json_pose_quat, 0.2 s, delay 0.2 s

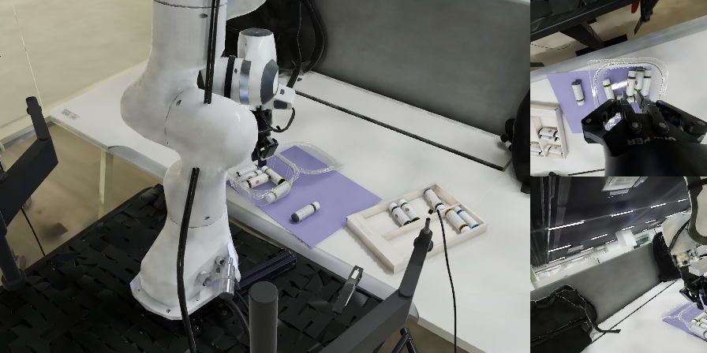R 348 119 94, 2 0 -100, 31 95 0, 26. Camera -540 -563 917, 63 47 -62, 60 -80 0
{"arm": {"position": [0.348, 0.119, 0.094], "rotation": [0.008, 0.157, 0.987, 0.001], "gripper": 0.026}}

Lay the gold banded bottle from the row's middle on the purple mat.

{"arm": {"position": [0.350, 0.125, 0.087], "rotation": [0.000, 0.159, 0.987, 0.000]}}
